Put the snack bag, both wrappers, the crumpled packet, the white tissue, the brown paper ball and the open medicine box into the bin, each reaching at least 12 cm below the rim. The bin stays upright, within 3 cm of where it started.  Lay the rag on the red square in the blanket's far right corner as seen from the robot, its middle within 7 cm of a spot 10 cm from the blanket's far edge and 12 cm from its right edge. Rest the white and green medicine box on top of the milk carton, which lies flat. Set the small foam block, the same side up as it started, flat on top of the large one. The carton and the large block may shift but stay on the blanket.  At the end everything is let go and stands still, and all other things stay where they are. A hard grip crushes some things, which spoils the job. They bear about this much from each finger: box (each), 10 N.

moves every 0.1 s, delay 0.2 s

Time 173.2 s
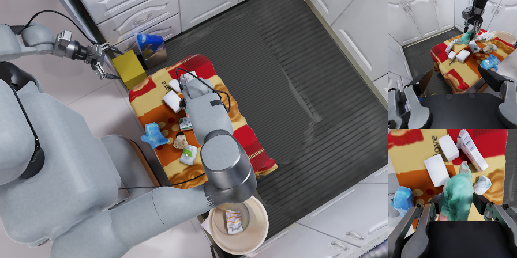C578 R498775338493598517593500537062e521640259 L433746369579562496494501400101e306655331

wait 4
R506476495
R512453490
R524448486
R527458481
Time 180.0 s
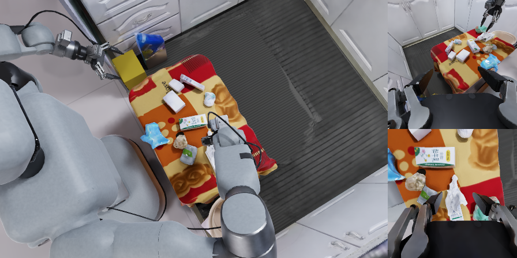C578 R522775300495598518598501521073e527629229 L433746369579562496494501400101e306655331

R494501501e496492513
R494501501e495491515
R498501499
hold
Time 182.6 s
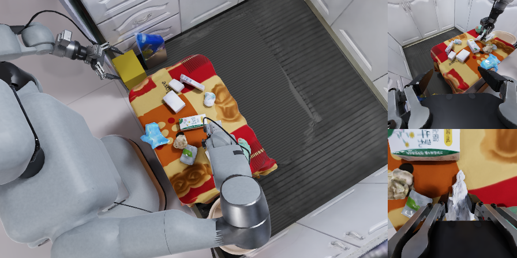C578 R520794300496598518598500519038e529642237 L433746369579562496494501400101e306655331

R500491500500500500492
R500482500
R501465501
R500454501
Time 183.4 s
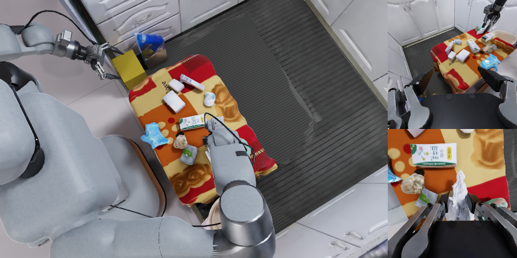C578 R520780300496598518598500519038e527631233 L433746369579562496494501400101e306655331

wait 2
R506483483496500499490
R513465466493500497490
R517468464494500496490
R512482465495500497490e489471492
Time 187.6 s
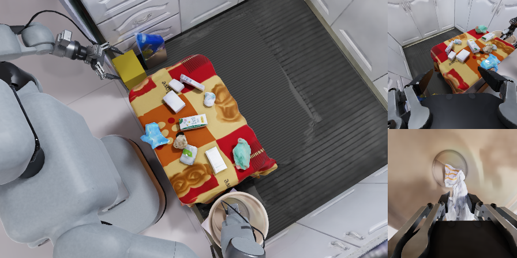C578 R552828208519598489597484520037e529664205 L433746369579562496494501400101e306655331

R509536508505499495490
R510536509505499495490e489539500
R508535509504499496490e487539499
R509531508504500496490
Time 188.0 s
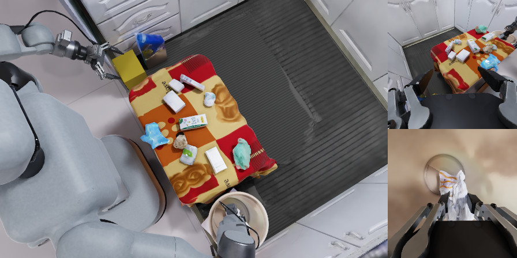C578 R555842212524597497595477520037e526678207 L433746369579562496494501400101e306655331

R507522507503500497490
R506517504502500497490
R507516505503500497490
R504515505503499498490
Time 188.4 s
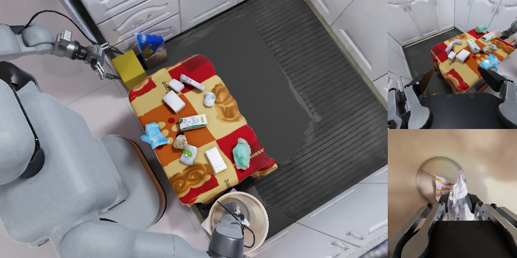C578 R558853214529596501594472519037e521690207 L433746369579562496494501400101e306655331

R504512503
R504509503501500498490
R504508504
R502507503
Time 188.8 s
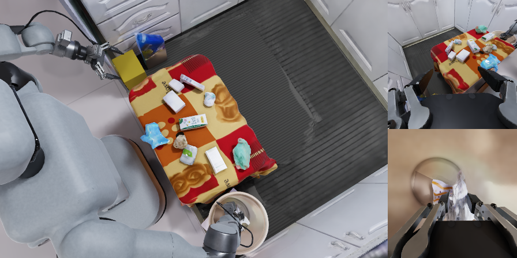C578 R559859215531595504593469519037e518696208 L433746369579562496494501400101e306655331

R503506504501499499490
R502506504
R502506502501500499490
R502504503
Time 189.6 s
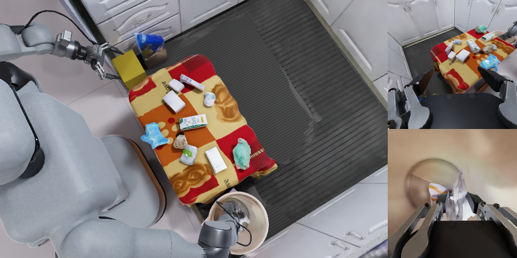C578 R560863217532594506593467518053e515702210 L433746369579562496494501400101e306655331

R501500501500500500506
hold
hold
hold
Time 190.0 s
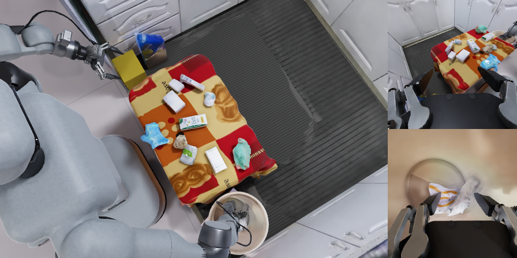C578 R560863217532594506593467518079e516700209 L433746369579562496494501400101e306655331

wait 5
R495476494497500502500
R489453488493501505500
R489439486492502507500
R484440490493501508500e518436472
R483440489493501507500e510441468
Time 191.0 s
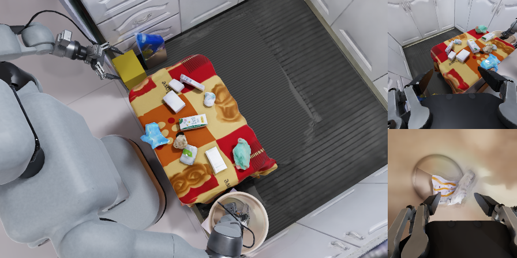C578 R558851213529596499594472520079e522688206 L433746369579562496494501400101e306655331

R483440490494502507500
R484440494494501507500
R486439492493501507500
R485439502497498505500
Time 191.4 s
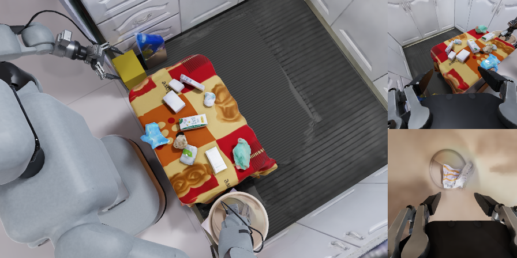C578 R552827207519597488597484520079e526665196 L433746369579562496494501400101e306655331

R487440511502495504500e487450470
R483441516504493504510e483453468
R485442520504494503510
R481446528505493503508
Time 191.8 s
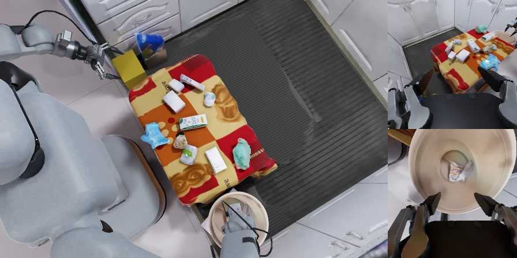C578 R547804207512598485596492525080e524645188 L433746369579562496494501400101e306655331

R478450533505493503500
R477465533504494503500
R479478532503495502500
R479485528502496503500
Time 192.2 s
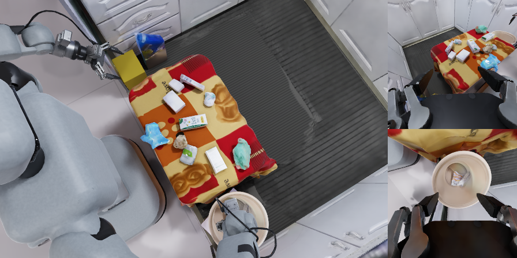C578 R540784218509599492594494534089e518630181 L433746369579562496494501400101e306655331

R479490531503496503500e505489518
R480495532503495502500e508492523
R478498531502495502500
R476500530502496502500
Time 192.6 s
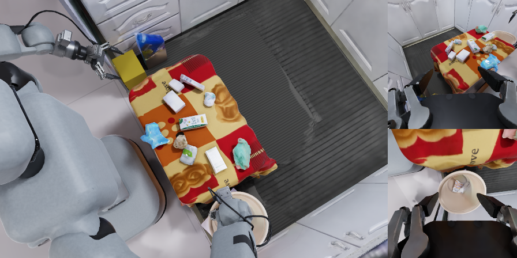C578 R532778230506600496592496538089e518625185 L433746369579562496494501400101e306655331

R478500532502495502500
R477501532502495502500e509499527
R478501532503495502500e509497530
R477501530503495503500
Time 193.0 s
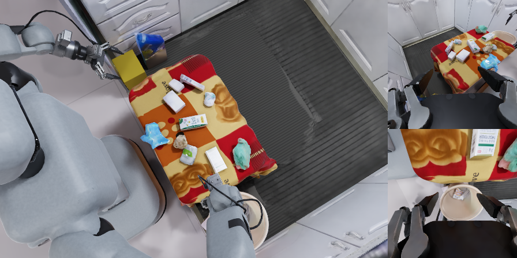C578 R524778243503600499590497544089e522626193 L433746369579562496494501400101e306655331

R478501530502496503500
R479501532502496502500
R478500532503495502500e506500531
R477500531503495502500e505498533
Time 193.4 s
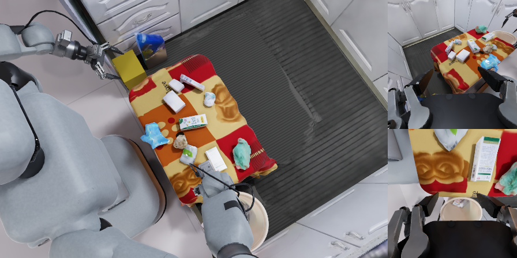C578 R516778255500600503587499549089e525626204 L433746369579562496494501400101e306655331

R479501530502495502500
R479501530502495502500
R480501531502496502500
R480501532502496502500e501502531
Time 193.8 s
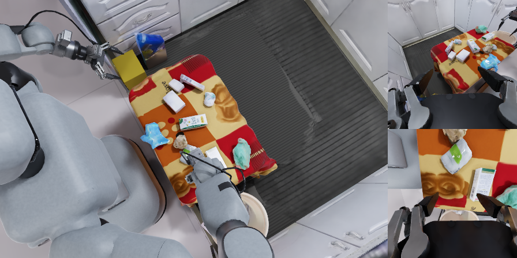C578 R507778268496600506584500554089e526626215 L433746369579562496494501400101e306655331

R480501532503496502500e500500533
R481500531503495501500
R481501530502496501500
R482501529502496502500
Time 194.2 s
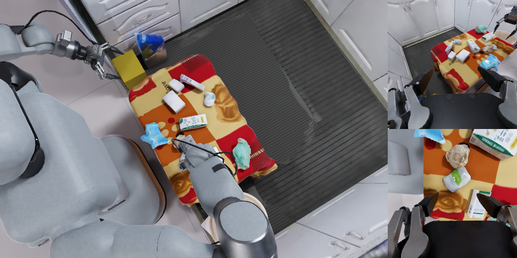C578 R499778281493599509581500559089e527628226 L433746369579562496494501400101e306655331

R485501525502497502500
R488500520502498501500e496500521
R493500511e496496517
R497500508500498500500
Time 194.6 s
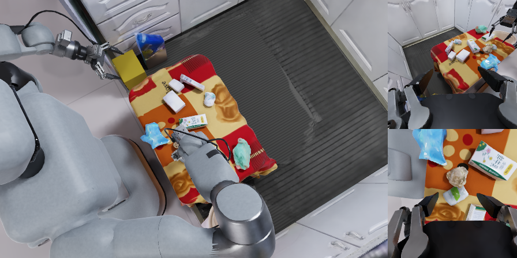C578 R492779291490599512578501563089e527630235 L433746369579562496494501400101e306655331

R497501508
R495500511501499500500
R495500508
R497500506501499500500
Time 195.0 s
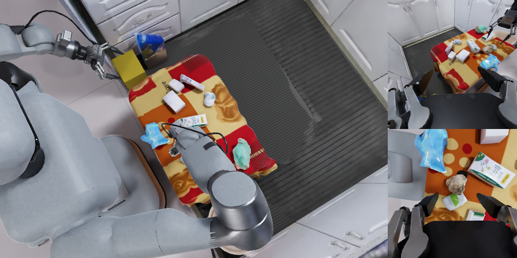C578 R489778295489599512577501564089e525629240 L433746369579562496494501400101e306655331

R497500506
R497501505
R497501505500499501500
R498501505
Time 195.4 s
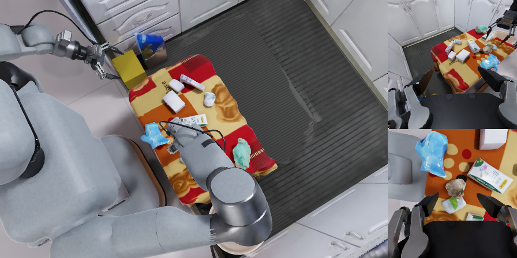C578 R487778298488598513576500565089e525630242 L433746369579562496494501400101e306655331

R500500504
hold
hold
hold
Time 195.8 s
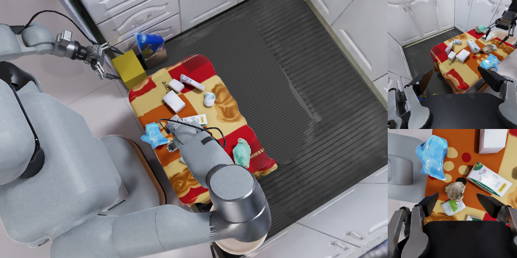C578 R487779300487598513575501566089e525631243 L433746369579562496494501400101e306655331

hold
R499515499
R498530499501499500500
R497538496
R499529496e505530500
R500519498e504522496
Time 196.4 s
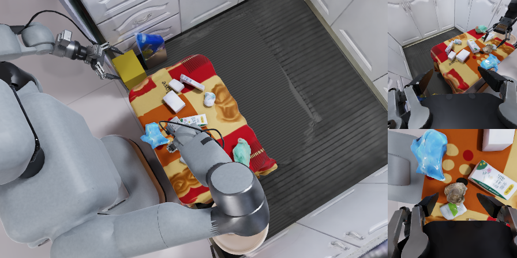C578 R486786300487598514575500566089e526636245 L433746369579562496494501400101e306655331

R500511501
R500509501
R501505501500500500492
R501502500500500500492
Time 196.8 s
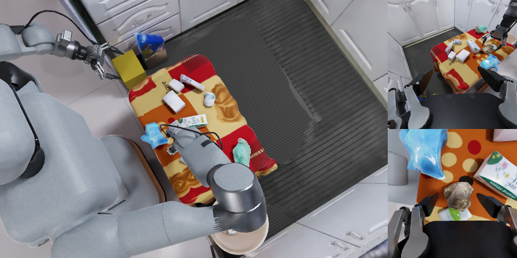C578 R486793299487598513575501566089e527644245 L433746369579562496494501400101e306655331

R501501500500500500484
R500501500500500500484
R500500500500500500484
R500500500500500500484
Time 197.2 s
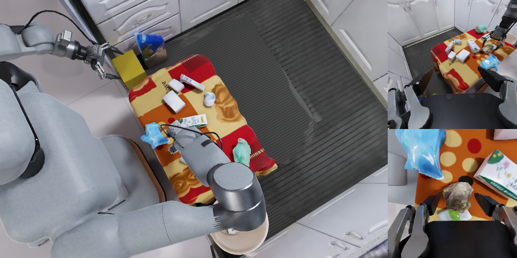C578 R486794299487598513575501566077e527645245 L433746369579562496494501400101e306655331

R500500500500500500484
R500500500500500500484
R500500500500500500484
R500500500500500500484
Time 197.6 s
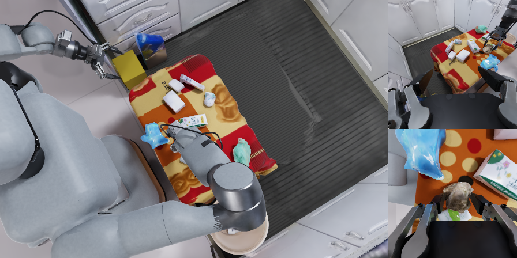C578 R486794299487598513575501566056e527645245 L433746369579562496494501400101e306655331

R500500500500500500492
R500500500500500500492
R500491500500500500492
R500482500
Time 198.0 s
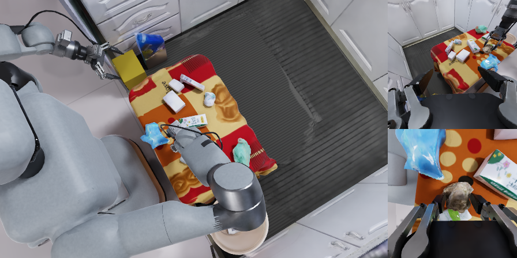C578 R486794299487598513575501566054e527644245 L433746369579562496494501400101e306655331

R501470500
R500462501e500473483
R500474501e500483487
R499490502
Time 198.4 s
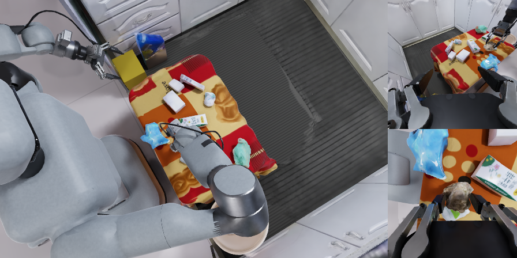C578 R486786298487598513575501566054e527640243 L433746369579562496494501400101e306655331

hold
hold
hold
R510500489498506499490
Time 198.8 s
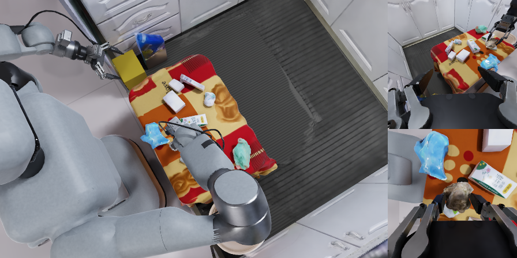C578 R486782299487598513575501566054e527636240 L433746369579562496494501400101e306655331

R521500478496513498490
R528500473495516498490
R527499474495515498490e499487487
R527499475496515498490e497484492
R529499474495514498490
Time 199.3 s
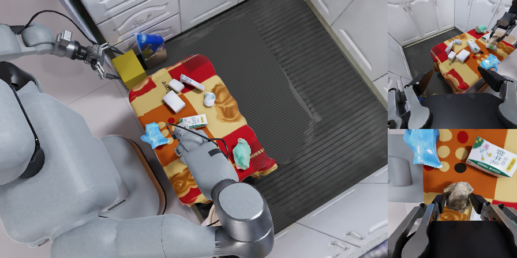C578 R494782291491599510585503552054e528635233 L433746369579562496494501400101e306655331

R529500472495515498490
R529500474495516497490
R529500474495516498490e496486497
R529500475495515498490e495483503
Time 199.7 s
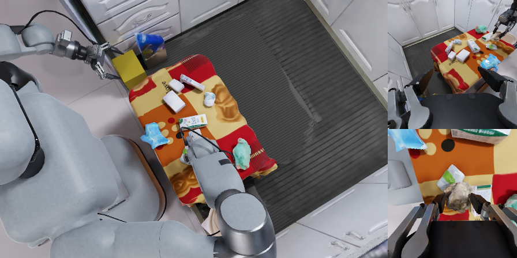C578 R504781280495600504594503533054e527630229 L433746369579562496494501400101e306655331

R533499473495514496490
R530500473495515497490
R529500473495515498490e497490498
R530500474495515498490e496488505
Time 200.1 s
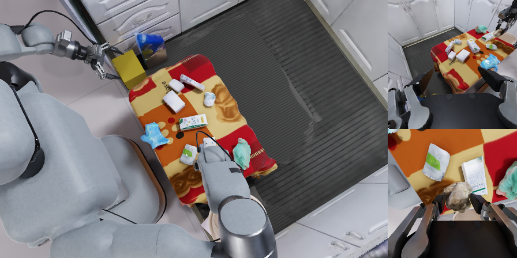C578 R514781270498600498599503511054e526626227 L433746369579562496494501400101e306655331

R532499473495515497490
R531499473495515497490
R530499473495515497490e497493504
R531499474495515497490e497492510
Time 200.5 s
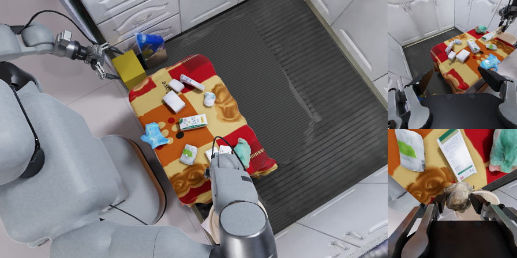C578 R525781259498600491599501489054e525623226 L433746369579562496494501400101e306655331

R532499473494515497490
R531500472495516498490
R531500473496514498490e499498507
R530500472496512498490e498498513
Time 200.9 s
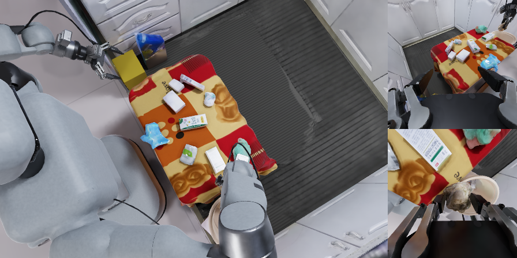C578 R535781249498599484595496468054e525622226 L433746369579562496494501400101e306655331

R532499472496510497490
R531502472497506498490
R528506472e503507499
R526507473e503508499
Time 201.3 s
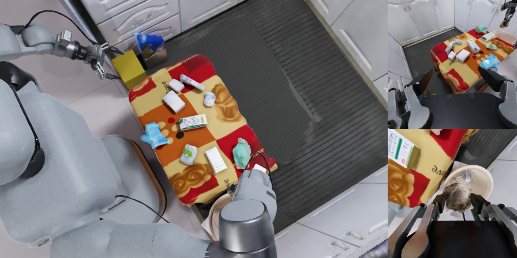C578 R546781239498598480588493453054e525622228 L433746369579562496494501400101e306655331

R520517476
R512528481
R505534482
R504535484
